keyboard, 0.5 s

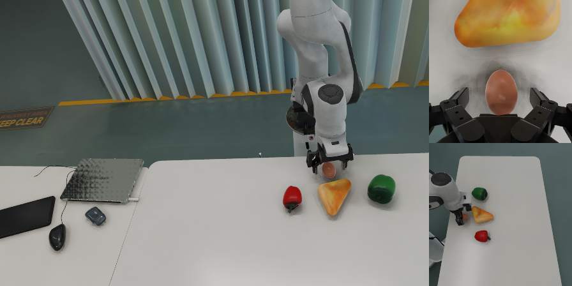R 190 1008 815, 0 100 -1, -100 0 -4, 85. Camera 1028, -14 70 70, 98 20 0

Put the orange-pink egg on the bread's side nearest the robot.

> r63 w1 x1
